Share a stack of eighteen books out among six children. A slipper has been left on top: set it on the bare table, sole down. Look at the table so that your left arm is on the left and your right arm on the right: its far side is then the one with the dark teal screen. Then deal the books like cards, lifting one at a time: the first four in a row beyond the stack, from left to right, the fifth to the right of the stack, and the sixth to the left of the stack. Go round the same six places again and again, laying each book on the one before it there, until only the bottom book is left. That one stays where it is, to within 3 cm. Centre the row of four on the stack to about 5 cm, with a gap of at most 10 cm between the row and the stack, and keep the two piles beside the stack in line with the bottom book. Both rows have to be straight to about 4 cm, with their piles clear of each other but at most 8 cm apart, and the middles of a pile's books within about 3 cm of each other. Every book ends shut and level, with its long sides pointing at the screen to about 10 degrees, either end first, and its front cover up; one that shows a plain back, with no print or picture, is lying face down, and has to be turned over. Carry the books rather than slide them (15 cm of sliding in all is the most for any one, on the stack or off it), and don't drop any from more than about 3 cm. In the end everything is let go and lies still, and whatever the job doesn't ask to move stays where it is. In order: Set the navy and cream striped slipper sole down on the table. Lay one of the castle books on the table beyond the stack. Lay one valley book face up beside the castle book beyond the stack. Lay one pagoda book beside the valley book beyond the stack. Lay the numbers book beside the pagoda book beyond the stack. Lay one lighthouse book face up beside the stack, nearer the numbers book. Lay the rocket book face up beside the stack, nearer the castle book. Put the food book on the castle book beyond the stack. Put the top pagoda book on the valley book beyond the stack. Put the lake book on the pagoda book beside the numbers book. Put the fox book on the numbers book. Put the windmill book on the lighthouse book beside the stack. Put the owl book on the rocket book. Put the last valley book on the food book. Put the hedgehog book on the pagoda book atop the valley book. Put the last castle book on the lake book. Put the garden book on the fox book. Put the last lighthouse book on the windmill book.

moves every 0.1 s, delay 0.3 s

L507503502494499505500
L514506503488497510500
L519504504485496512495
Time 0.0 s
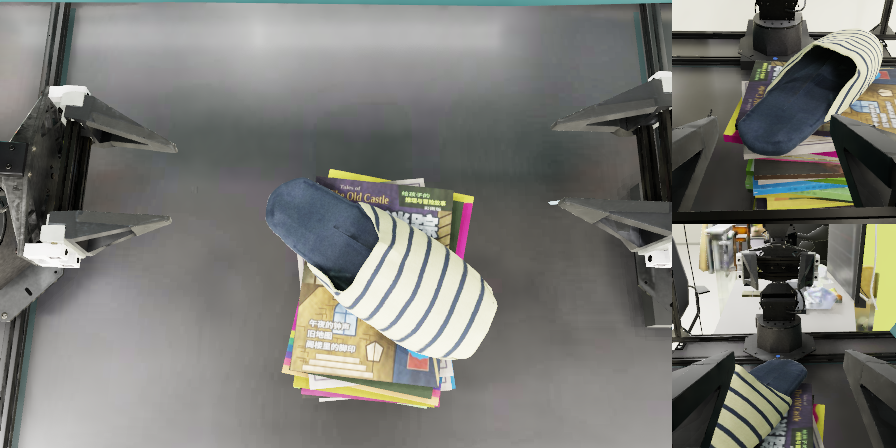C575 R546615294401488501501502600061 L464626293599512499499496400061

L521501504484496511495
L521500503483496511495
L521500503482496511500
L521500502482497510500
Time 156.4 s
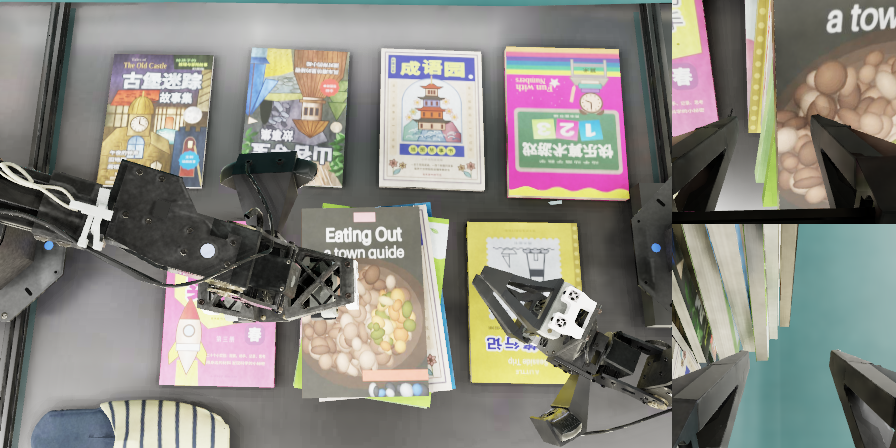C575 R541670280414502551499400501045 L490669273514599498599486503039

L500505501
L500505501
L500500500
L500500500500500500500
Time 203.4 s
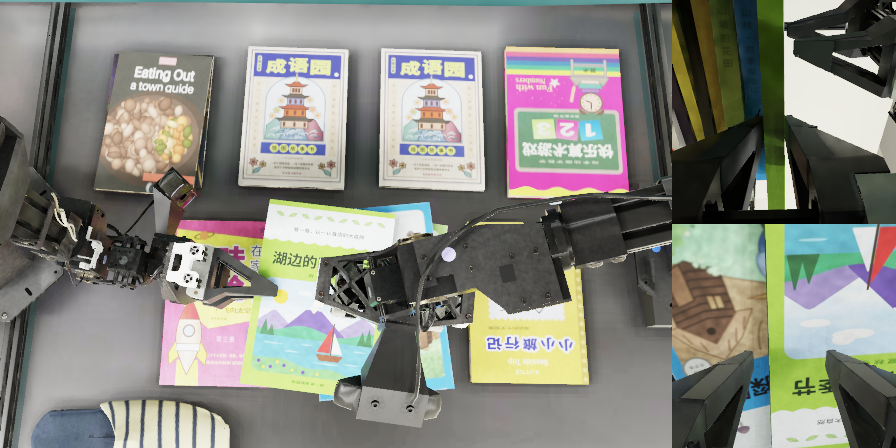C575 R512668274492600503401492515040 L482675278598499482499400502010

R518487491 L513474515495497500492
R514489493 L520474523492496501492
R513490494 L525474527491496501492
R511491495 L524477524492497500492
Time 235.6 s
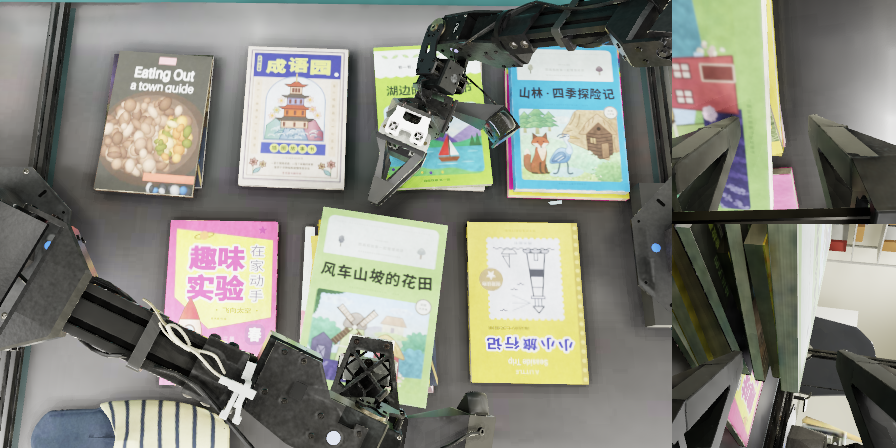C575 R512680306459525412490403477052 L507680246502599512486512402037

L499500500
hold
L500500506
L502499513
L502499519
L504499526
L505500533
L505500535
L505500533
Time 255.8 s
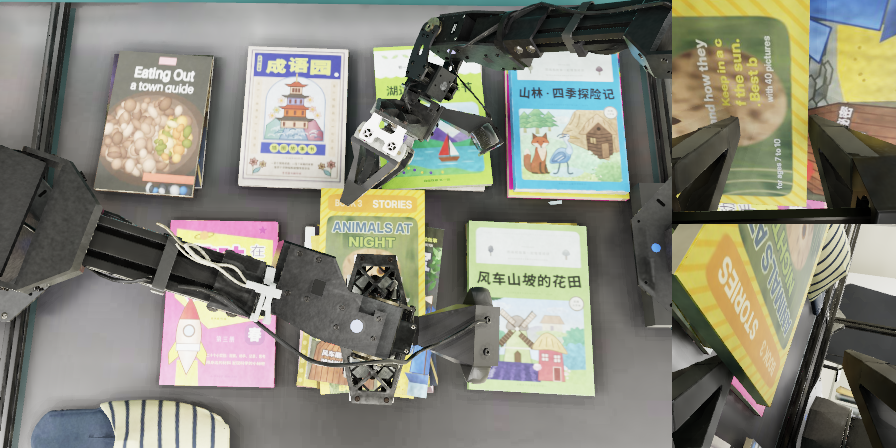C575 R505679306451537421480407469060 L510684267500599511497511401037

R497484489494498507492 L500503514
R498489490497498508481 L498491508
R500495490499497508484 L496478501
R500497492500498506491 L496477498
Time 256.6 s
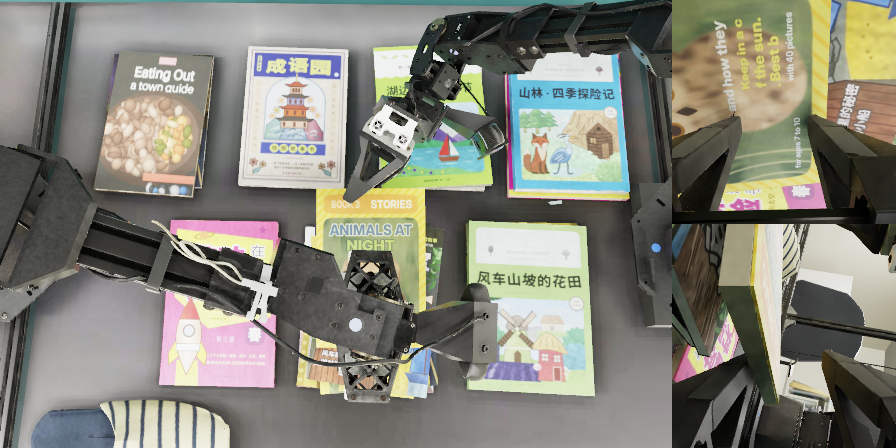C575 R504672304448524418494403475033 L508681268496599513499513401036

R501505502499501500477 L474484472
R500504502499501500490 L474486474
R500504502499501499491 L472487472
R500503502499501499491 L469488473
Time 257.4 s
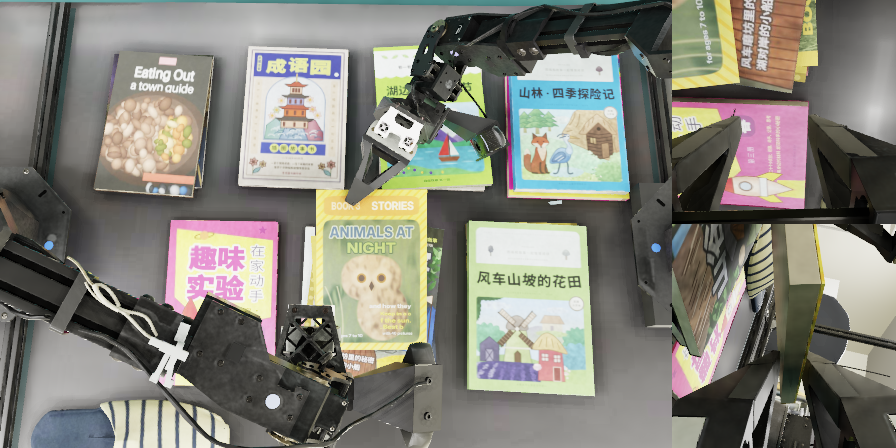C575 R505671303448522418500403474010 L492673252497599513500513401036

R500495502 L465493481
R499490501 L463493483
R499486502 L464494484
R491481500 L478495489
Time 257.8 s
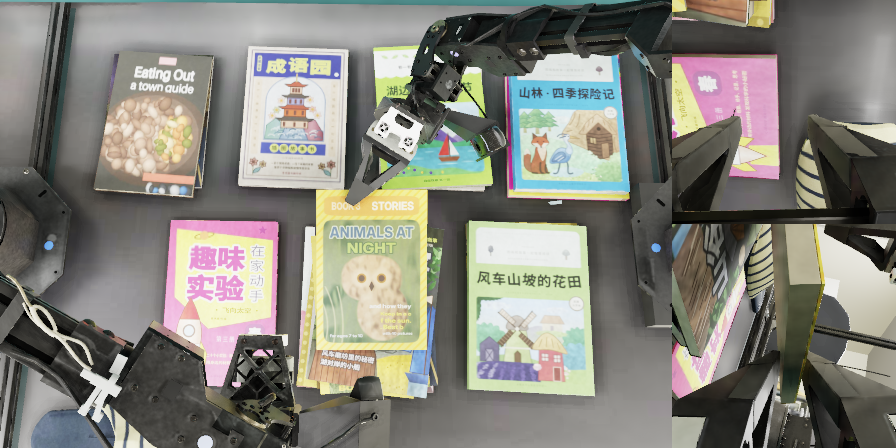C575 R505671303448522418500403474010 L481672245498599513499513401036

R483477500502500500491 L490495494
R472475496504500501491 L498496498
R464473492504499502491 L499496499
R469478491503499502491 L499496498
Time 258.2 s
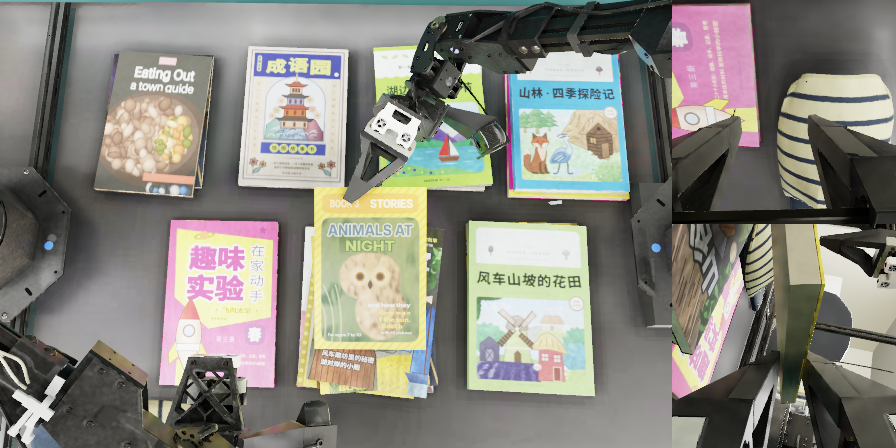C575 R504669304447522418497403476010 L471672241498599512499512401036

R469481492503500502491 L499496499
R464484493503501501491 L499498499
R467486493503501501491
R466487490503501501491
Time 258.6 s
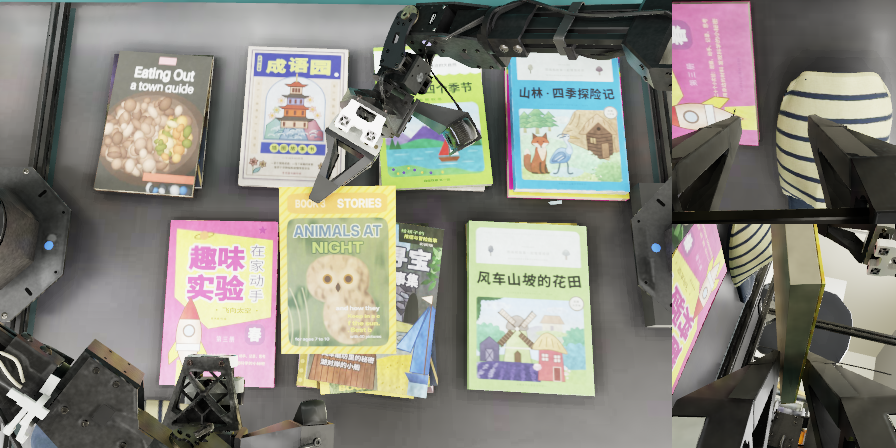C575 R494662302448525418498404472010 L471671241499599512499512401036

R463486489503501501491
R470488491
R470491489503500502491
R465492489504501502491
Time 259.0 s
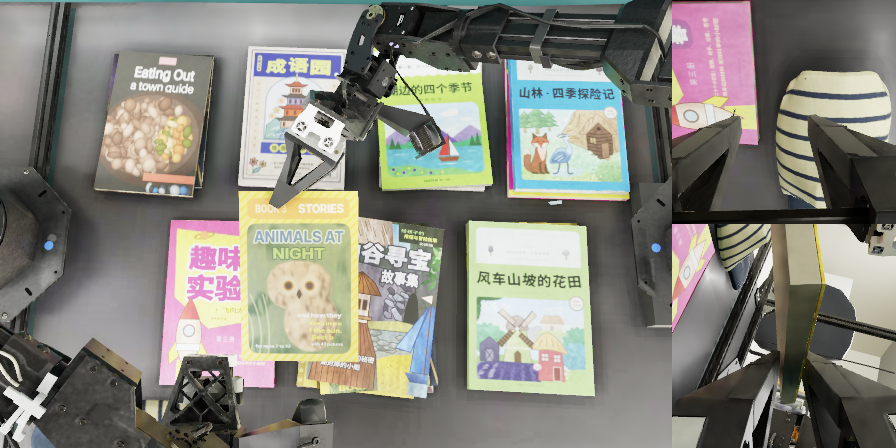C575 R483659299448528420497405469010 L471671241499599512500512401036

R461495488505501502491
R461500485505500501491
R465509488506499501491
R468516492506499501491
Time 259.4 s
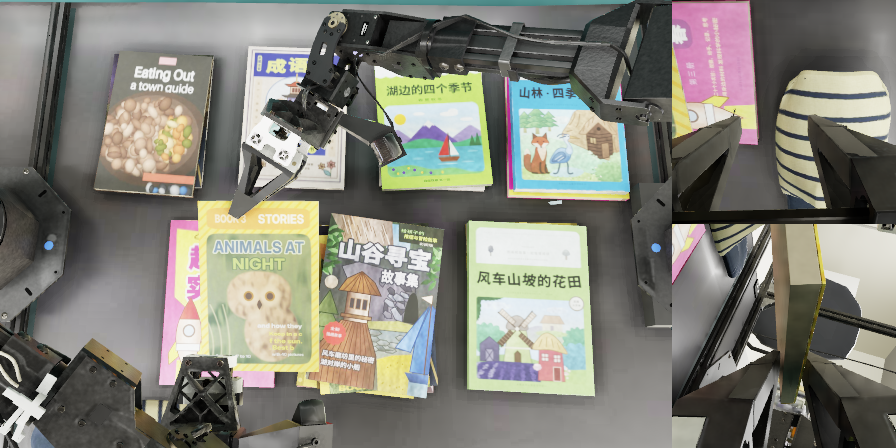C575 R472658296447531421497406466010 L470671241499599512500512401036

R479511497505500502491
R484511499504501502491
R487510499503501502491
R487513498503500502491
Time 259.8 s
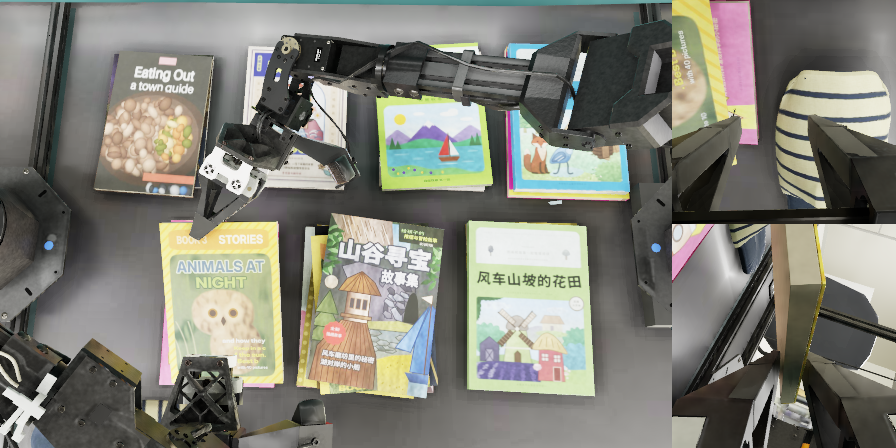C575 R462664292449536422497409460010 L470671241499599512500512401036

R490505498
R492502498501500503491
R493501498501500503491
R494502499
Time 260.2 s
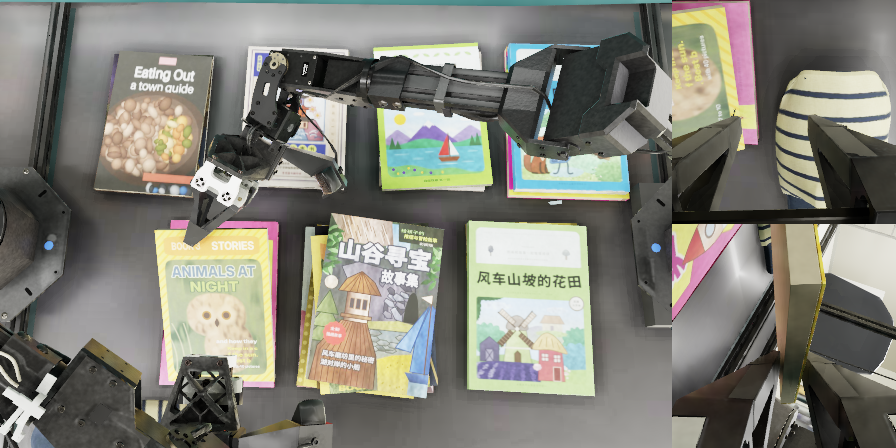C575 R459671292449539423496410457010 L470671241499599512500512401036

R494500498
R494498499501501503491
R494497498501501503491
R495500497
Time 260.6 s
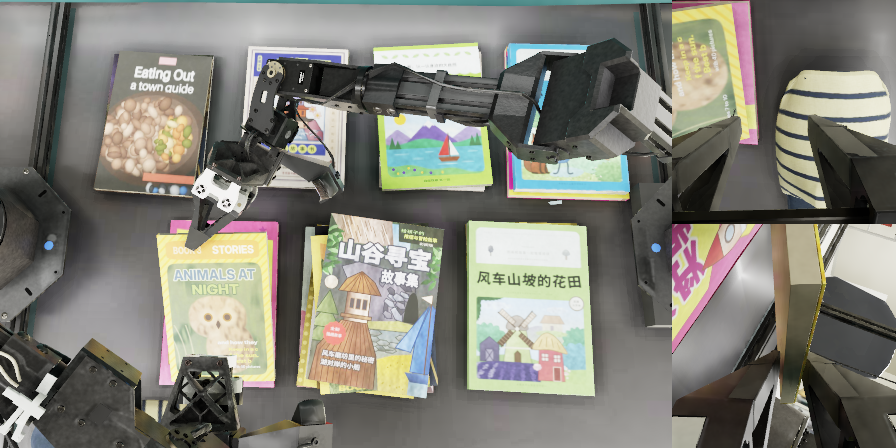C575 R458675292450540423496410456010 L470671241499599512500512401036

R495501498
R496499498
R496496498
R496496497
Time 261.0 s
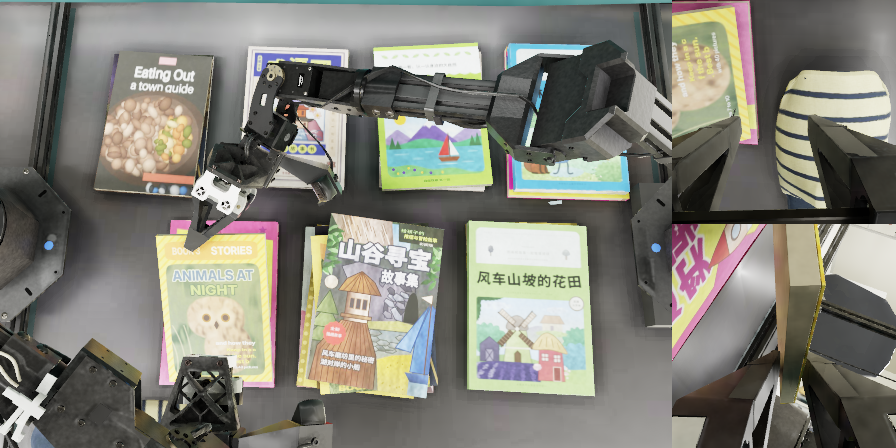C575 R457677292449540424497410456010 L470671241499599512500512401036

R496496498
R496496499
R498497498
R498497499
R498496499
R499497500
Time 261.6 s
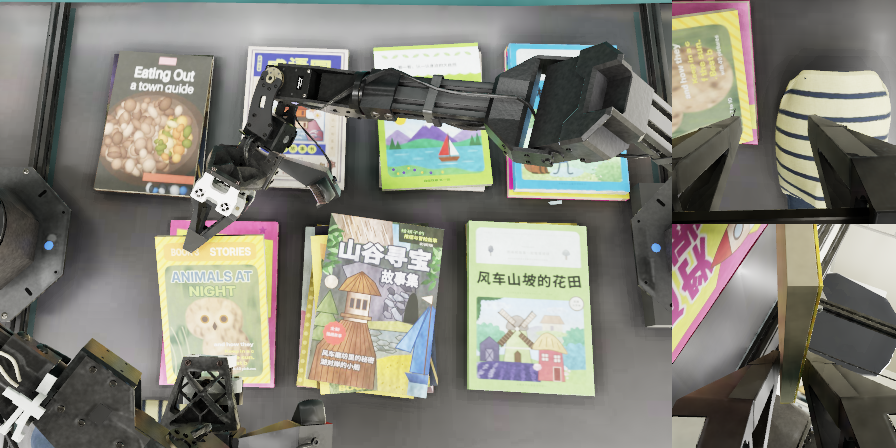C575 R457677291449540424497411455010 L470671241499599512500512401036

R500497500
R500498501
hold
hold
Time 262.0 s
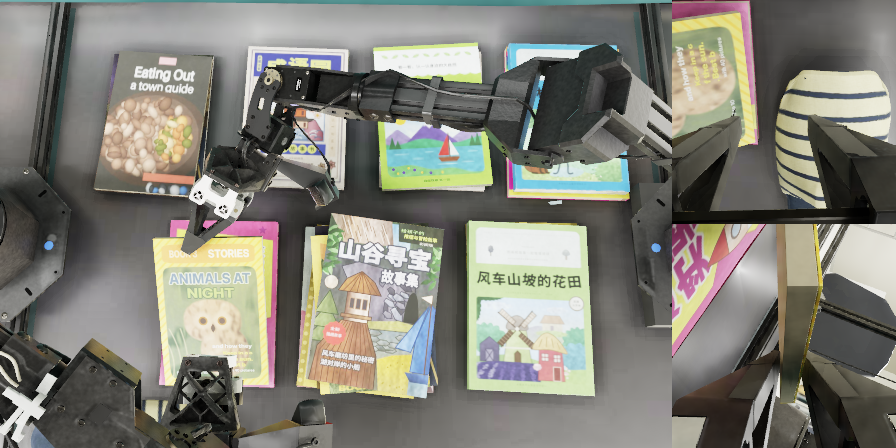C575 R456677291448540424498411455010 L470671241499599512500512401036

R500498501
R500497501
R500498501
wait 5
R502501504500502501491 L507502501504503500500
R503503508500503502491 L513504502508505499500
R501505508501504498514 L518507502511506499500
R499507508502504493505 L519509501511506498500
R498511507502503490516 L519509501512506498500
R498512505503502489510 L520508501512506498500
R497516504503502489521 L520508501512506499506
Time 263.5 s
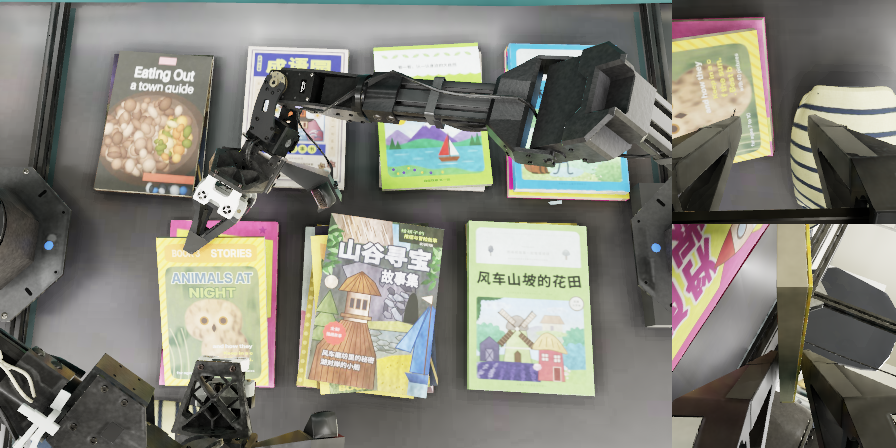C575 R457679292447540425495410456015 L474672242501598520495520402036

R498520504503502489515 L520508501512506498506
R498521502502502489522 L520508501512506498505
R498520501502502488515 L520508501512506498500
R499516510502501491512 L520506500512506498500
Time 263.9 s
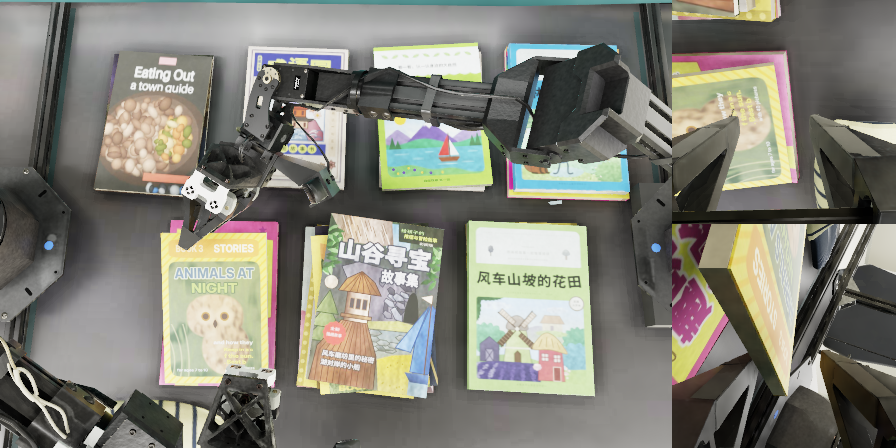C575 R456681294449547428482413455037 L480674243505594533490534406040

R500510517502500494505 L520506501512505497500
R501507528502500497500 L519505500512505497500
R501504538 L519505500512505497500
R505493532502501498500 L519506500512505497500
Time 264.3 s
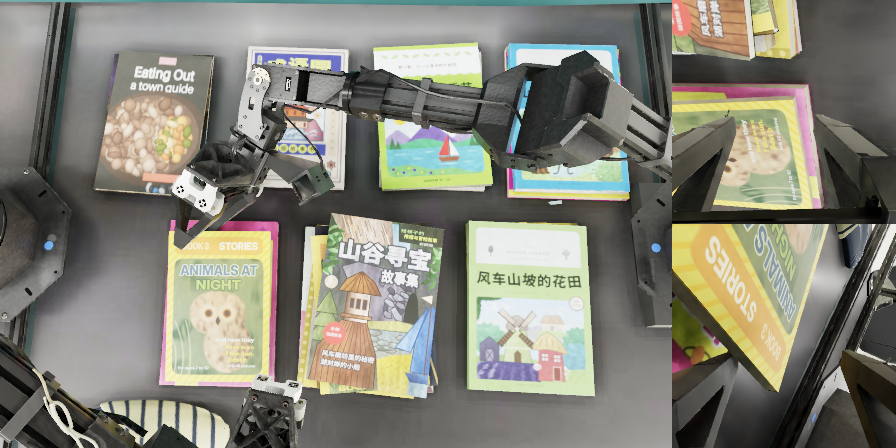C575 R455685296454554430472416454058 L486676243510589545484546413043

R509484520504500497500 L519505499512504497500
R513482505508498496500 L518504498512504497505
R516480496511497495500 L518503498512504496505
R522488490514495494495 L517503497512504496505
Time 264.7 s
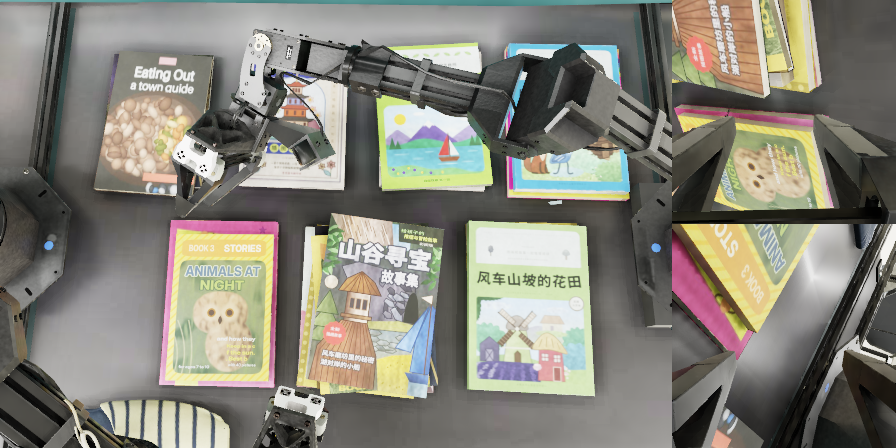C575 R456683306455556430469417454059 L492678244515581556481558421043

R526496487516494492494 L517503498513504496500
R530499486517494492493 L515503498513504496500
R533500487518493492500 L516502497513504495500
R537500491518493493495 L515502496512503495500
